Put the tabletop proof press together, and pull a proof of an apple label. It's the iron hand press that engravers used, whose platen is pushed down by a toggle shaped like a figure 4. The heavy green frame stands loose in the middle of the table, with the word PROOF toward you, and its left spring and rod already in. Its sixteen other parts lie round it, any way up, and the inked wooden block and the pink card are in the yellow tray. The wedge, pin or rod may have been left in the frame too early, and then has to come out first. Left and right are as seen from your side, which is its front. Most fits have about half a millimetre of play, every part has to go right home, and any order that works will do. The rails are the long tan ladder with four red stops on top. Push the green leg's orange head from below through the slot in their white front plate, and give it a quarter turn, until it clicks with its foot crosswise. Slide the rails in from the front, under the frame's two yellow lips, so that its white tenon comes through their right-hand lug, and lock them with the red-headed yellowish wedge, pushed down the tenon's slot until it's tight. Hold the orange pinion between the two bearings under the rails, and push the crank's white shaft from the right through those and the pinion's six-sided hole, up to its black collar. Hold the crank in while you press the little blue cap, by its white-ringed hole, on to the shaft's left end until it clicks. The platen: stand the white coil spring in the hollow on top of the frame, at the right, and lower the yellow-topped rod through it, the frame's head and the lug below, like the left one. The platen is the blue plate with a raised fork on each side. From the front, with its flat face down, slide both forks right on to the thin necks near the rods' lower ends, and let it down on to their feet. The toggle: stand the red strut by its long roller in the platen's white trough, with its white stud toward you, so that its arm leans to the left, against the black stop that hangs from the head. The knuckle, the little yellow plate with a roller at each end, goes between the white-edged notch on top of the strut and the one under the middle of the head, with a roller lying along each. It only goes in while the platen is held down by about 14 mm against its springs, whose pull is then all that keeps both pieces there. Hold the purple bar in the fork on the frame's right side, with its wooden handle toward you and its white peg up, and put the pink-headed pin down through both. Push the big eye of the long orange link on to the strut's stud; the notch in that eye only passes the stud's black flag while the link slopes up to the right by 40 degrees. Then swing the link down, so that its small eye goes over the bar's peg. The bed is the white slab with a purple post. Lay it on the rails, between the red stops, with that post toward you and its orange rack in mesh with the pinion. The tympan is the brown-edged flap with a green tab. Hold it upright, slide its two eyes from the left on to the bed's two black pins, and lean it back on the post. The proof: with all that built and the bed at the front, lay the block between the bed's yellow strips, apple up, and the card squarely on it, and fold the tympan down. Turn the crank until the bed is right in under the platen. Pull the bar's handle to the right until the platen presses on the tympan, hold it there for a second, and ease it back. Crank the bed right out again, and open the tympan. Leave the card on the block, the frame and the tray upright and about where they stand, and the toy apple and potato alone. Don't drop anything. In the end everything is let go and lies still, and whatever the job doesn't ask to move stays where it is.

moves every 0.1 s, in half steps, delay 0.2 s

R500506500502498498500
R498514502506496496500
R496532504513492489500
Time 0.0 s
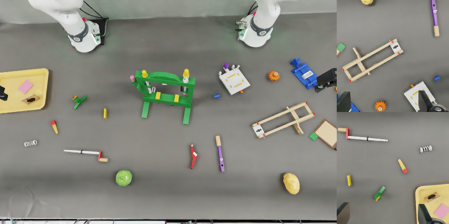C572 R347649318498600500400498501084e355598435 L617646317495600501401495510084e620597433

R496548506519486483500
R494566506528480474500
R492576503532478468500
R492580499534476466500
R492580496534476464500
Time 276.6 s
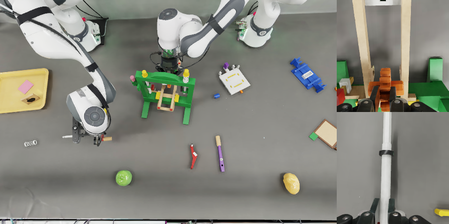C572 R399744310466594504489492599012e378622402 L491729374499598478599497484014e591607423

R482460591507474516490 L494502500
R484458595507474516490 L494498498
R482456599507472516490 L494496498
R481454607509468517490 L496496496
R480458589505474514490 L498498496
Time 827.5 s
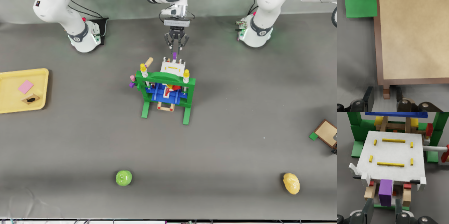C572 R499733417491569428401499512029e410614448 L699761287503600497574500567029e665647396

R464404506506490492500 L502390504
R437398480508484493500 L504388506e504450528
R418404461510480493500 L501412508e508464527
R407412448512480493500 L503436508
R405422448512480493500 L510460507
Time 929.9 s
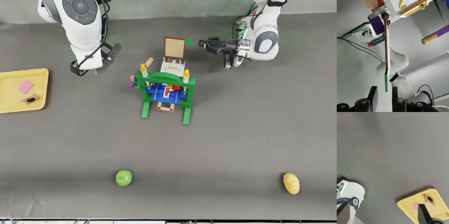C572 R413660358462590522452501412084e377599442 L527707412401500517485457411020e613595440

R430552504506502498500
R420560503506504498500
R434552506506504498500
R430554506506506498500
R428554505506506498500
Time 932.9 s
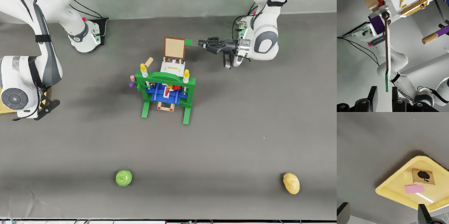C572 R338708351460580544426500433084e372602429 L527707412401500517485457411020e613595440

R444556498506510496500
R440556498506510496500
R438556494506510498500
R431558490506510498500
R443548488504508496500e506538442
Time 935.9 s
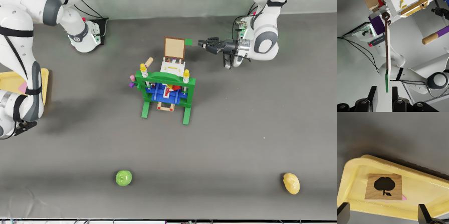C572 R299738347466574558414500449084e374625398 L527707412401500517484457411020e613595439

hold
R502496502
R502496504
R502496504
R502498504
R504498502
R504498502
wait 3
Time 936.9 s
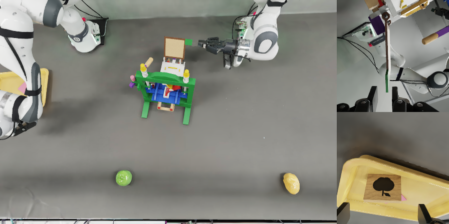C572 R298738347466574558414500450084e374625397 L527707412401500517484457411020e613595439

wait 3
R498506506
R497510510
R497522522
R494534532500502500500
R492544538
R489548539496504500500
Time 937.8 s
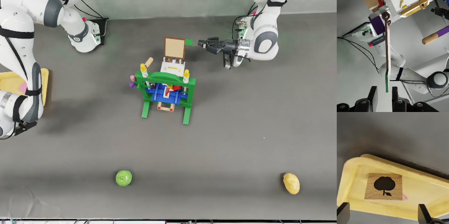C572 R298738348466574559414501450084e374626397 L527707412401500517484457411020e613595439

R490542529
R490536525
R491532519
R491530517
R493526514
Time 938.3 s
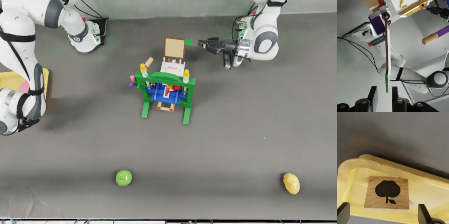C572 R297744355468573560413501451084e375626397 L527707412401500517485457411020e613595439

R493524512
R491524511
R491524511
R491522509
R494520508
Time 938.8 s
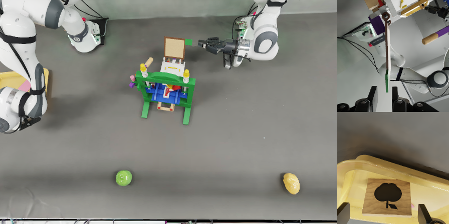C572 R296747357467573560413501451084e375627396 L527707412401500517485457411020e613595439

R494520506
R494518504
R494516502
R496514502
R496512502
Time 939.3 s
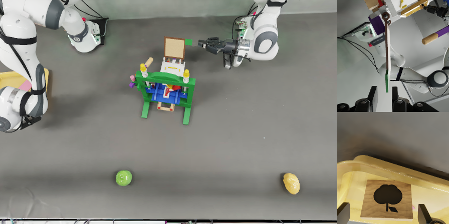C572 R295749358467573560413501451084e375627396 L527707412401500517485457411020e613595439

R496512500
R496512500
R498510502
R500508502
R504506500
R506502498
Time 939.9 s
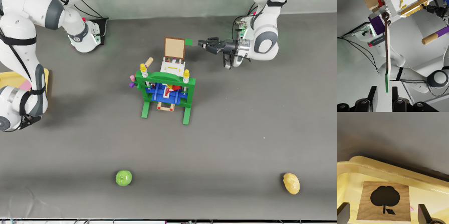C572 R294750359467574559413500451084e374627396 L527707412401500517485457411020e613595439

R506500498
R506498498
R504496498
R502496498
R502494498
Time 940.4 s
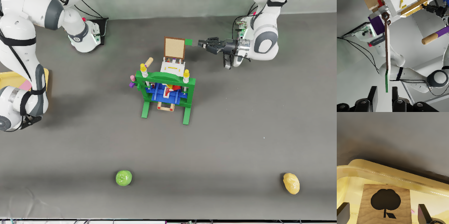C572 R294751359467574558413500451084e374627396 L527707412401500517485457411020e613595439

R502494500
R502496500
hold
hold
R500500504
R500500504
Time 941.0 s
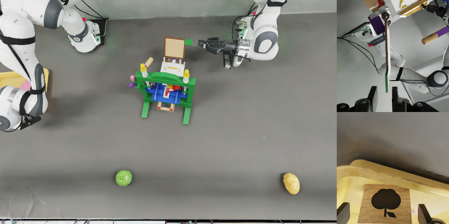C572 R295751358468575558413500452084e374627396 L527707412401500517485457411020e613595439

R500500504
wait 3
R498500502
R496504504
R493510510
R491514511
R491514509
R490516507
R488518505
R488518505
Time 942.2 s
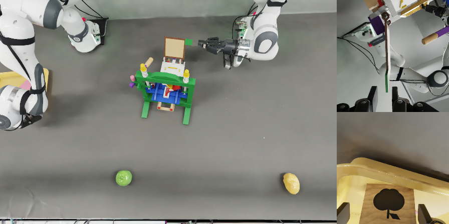C572 R295752361469574559412501452084e373627396 L527707412401500517485457411020e613595439

R486518505
R486518503
R488514501
R488512499
R488510497
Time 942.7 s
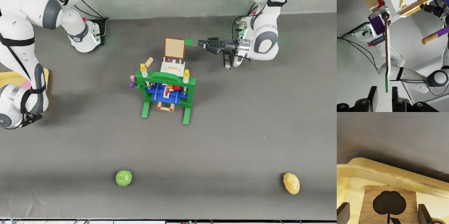C572 R294754362469575559412501453084e373627396 L527707412401500517485457411020e613595439

R488510495
R488510495
R488508495
R490508497
R492506497
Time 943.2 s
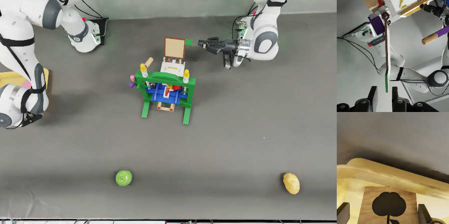C572 R294754363469575559412501452084e373627396 L527707412401500517485457411020e613595439

R494504498
R494502498
R496500498
R498498496
R498496496
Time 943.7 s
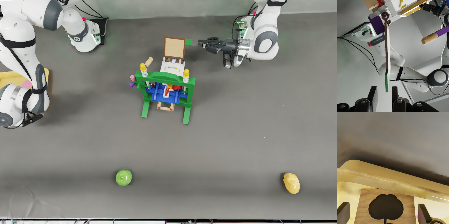C572 R293755363468575558412500452084e373628395 L527707412401500517485457411020e613595439

R500496496
R500496496
R500496496
R500496498
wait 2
R500498502502500500460
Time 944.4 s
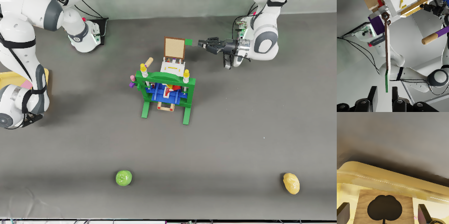C572 R292755362468575558413500452084e373628395 L527707412401500517485457411020e613595439

R500498502502500500460
R500498502502500500460
R500498502502500500460
R500498502502500500460
R500498500502500500460
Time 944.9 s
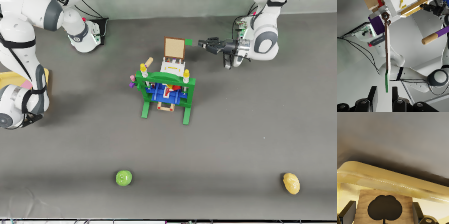C572 R292755362468575558412500452071e373628395 L527707412401500517485457411020e613595439

hold
hold
hold
hold
hold
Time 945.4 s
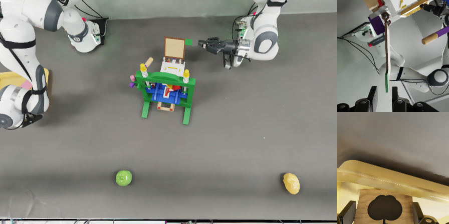C572 R292755362468574559412500452071e373628395 L527707412401500517485457411020e613595439

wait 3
R502494500
R502486500
R502466500
R504448500
R514432493492504499490
R525422488486508499490
R543426479474514500490
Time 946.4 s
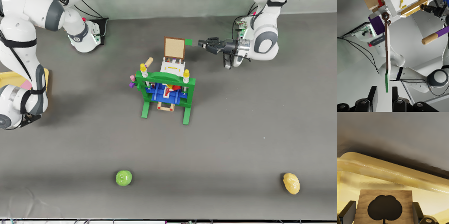C572 R292751362467573559412499452071e374627396 L527707412401500517485457411020e613595439

R560436474466522502490
R574450471458528503490
R584462473454532503490
R588474469450534503490
R590482468448534503490
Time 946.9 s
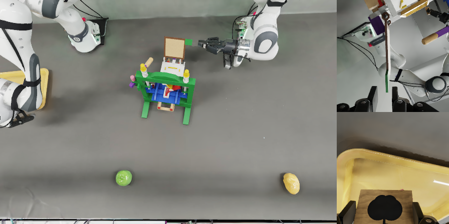C572 R297738354468580551409489460071e376619404 L527707412401500517485457411020e613595439

R590488468446534503490e472430588
R590490466446536501490e468434588
R590492466446536499490
R586492467448534499490
R584496465448534501490
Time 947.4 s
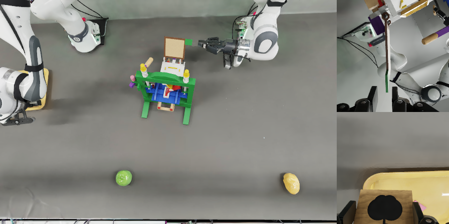C572 R310733345469590531405473483071e377610416 L527707412401500517485457411020e613595439

R584500465448532501490
R582504465450532503490
R580508465450532503490
R578514465452532503490
R576518465452530503490
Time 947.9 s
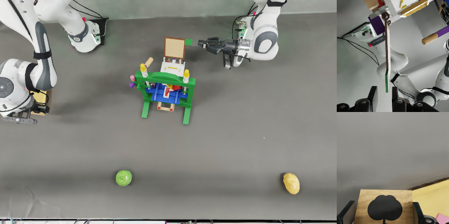C572 R324732336468595508406468511071e379605425 L527707412401500517485457411020e613595439

R573524462452530503490
R567528460451532507490
R563534460451534509490
R561538458451536509490e605558489
R559546456451536511490e619576485
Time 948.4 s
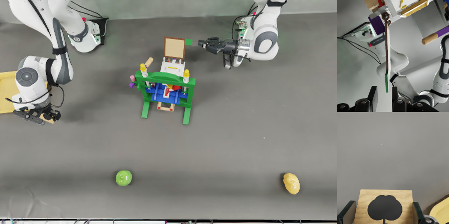C572 R339734328466593486411473536071e386606429 L527707412401500517485457411020e613595439

R557550454451536513490
R555554453451534513490
R555554451451534513490
R556554445451534513490
R554552443451532513490
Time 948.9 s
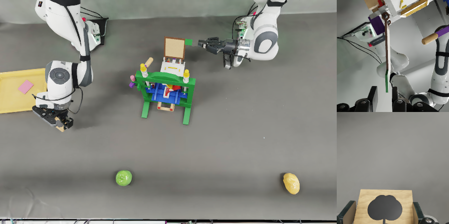C572 R352741320457584469422482560071e405618428 L527707412401500517485457411020e613595439

R535540454461524510490
R526540462465520508490
R518538469470518506490
R514532475476516502490
R509534483482514501490
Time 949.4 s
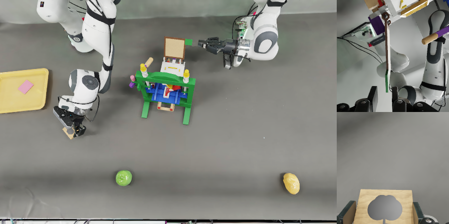C572 R362749312445572458433492574071e425640431 L527707412401500517485457411020e613595439

R503536490486512499490
R498538498490510497490
R496532504492508496490
R494530506494508496490
R492530505494508494490
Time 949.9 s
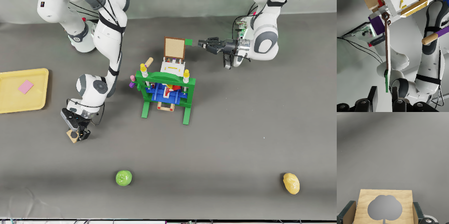C572 R365753309442567454436497577071e430651431 L527707412401500517485457411020e613595439

R492532505496508494490
R492530505496506494490
R490530505496506494490
R488530505496506494490
R488526503496506494490
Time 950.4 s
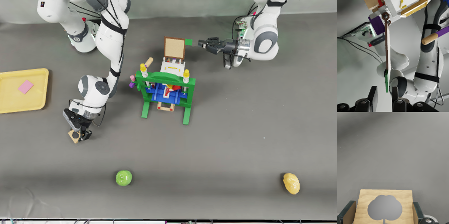C572 R365756309441566454436497577071e431654431 L527707412401500517485457411020e613595439

R488524501496506494490
R488520501494506494490
R488518501494506494490
R488518501494506494490
R490518501496506494490
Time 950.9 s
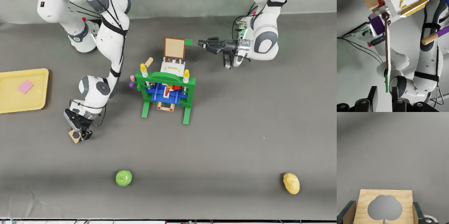C572 R365757309441566454437497577071e431655431 L527707412401500517485457411020e613595439

R490516501496504494490
R492510499498504496490
R496504500
hold
R506498500
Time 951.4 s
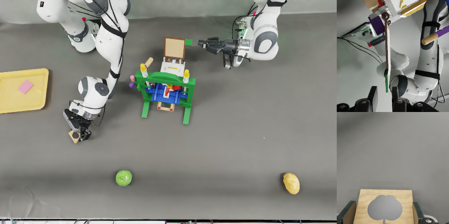C572 R363759309441567455439499579071e431655430 L527707412401500517485457411020e613595439

R506500502
R504500504
R502500504
R500498504
R500498504
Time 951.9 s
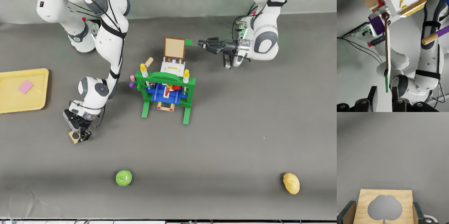C572 R364760309441567455439500579071e430655429 L527707412401500517485457411020e613595439

R500498504
R500498504
R500498504
R500498504
R500498504
R500498504
R500498504
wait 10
R500502502
R500504502
R500506502
R502508500
R502510500
R502512500
R502512500
R502512500
R500510498
R500510498
R500508498
R498506496
R498504496
R496502494
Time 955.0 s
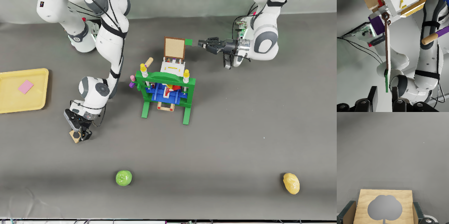C572 R364761310441568455439499579071e431656430 L527707412401500517485457411020e613595439

R496502494
R496502494498498500514
R496502494498498500513
R498502494498498500513
R500502496498498500508
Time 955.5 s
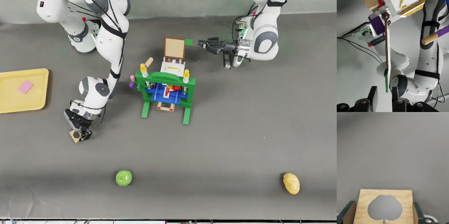C572 R364761310441568455439500579074e431656429 L527707412401500517485457411020e613595439

hold
hold
hold
hold
hold
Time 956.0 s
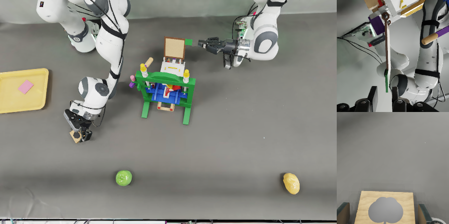C572 R364761309442567454438500579084e431656429 L527707412401500517485457411020e613595439

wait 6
R500498500504500496500
R500496502506500494500
R502496502513502485500
R506494504522500475500
R512494507530500462500
R518492507537498452500
R524488508542498445500
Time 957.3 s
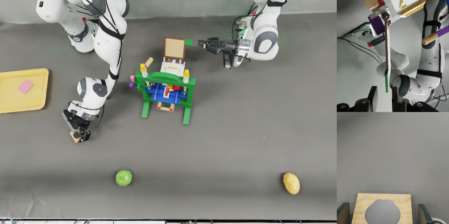C572 R362762310443570457439500580084e427652426 L527707412401500517485457411020e613595439

R530484506542498443500
R532478504539496446500
R532478502535494452500
R530480502526492466500
R526484502520492475500
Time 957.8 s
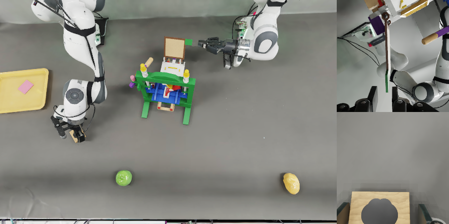C572 R362763311466591475442500581084e407631412 L527707412401500517485457411020e613595439

R522490501513492487500
R520494501508492493500
R518494501506492496500
R516492499506492496500
R512490499506494496500
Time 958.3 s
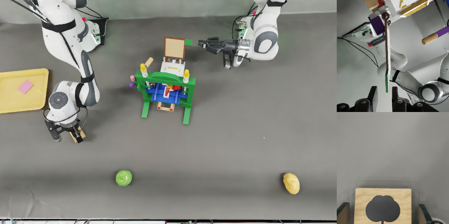C572 R364762312478596482442501581084e395624409 L527707412401500517485457411020e613595439

R508490497504496498500
R504490496
R500492500
R498496502
R498498504
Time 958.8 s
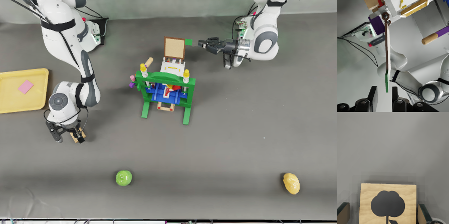C572 R366761311479596484440500580084e395624409 L527707412401500517485457411020e613595439

hold
R500502504
R500502504
R500502504
R500502504
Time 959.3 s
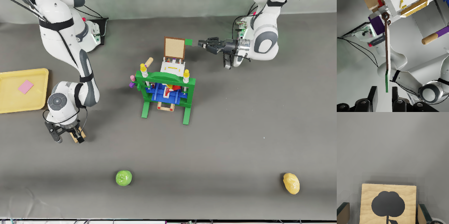C572 R366761311479597484439500579084e394623409 L527707412401500517485457411020e613595439

hold
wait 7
R500500500
hold
R498502500
R496504502500502500500
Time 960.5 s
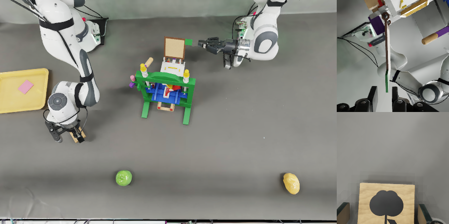C572 R366761312479597485440500580084e394623409 L527707412401500517485457411020e613595439

R494506502
R494508502
R494510500498502500500
R496510498
R496510496
R496510496
R496508494
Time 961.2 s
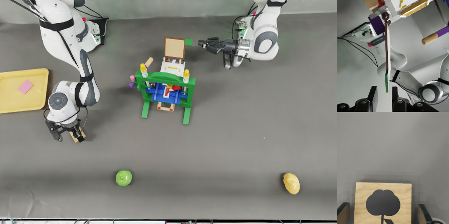C572 R365762313479597485440500580084e394623409 L527707412401500517485457411020e613595439

R494508494
R494508494
R494508494
R494508494
R494508494
R496506494
R498504494
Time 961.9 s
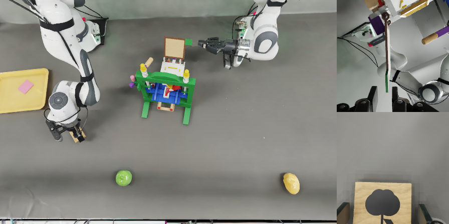C572 R365762313479597484440500580084e394623409 L527707412401500517485457411020e613595439

R500502494
R502502494
R504500494
R504500494
R502500494
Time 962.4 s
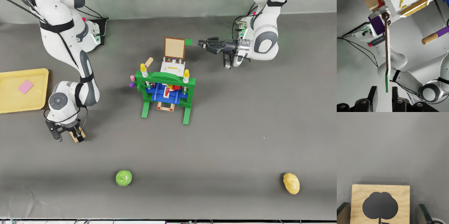C572 R364763313479596484441500581084e394624408 L527707412401500517485457411020e613595439

R500500496
hold
hold
hold
R500498502502500500460
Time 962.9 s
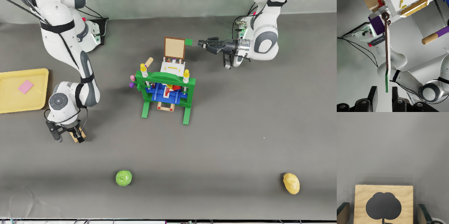C572 R365763312479596484441501581084e394624408 L527707412401500517485457411020e613595439

R500498502502500500460
R500498502502500500460
R500494506502500500460
R497496508502500500460
R498494506502500500460
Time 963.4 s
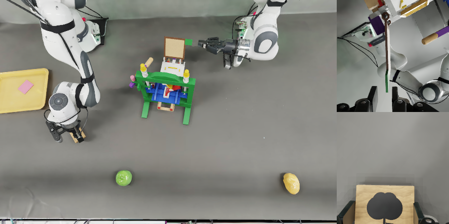C572 R365763312479596484441501581071e394624408 L527707412401500517485457411020e613595439

R498494506
R498494506
R498494506
R498494506
R500494506
R500494504
R502494504
R504494504
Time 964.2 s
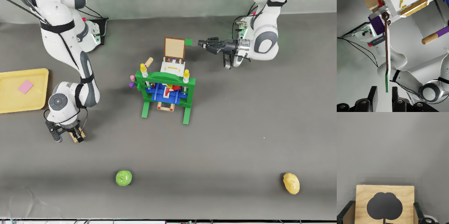C572 R365763312479597484441500581071e394624408 L527707412401500517485457411020e613595439

R506496502
R506496502
R504496502
R502496502
R500498504
R500498504
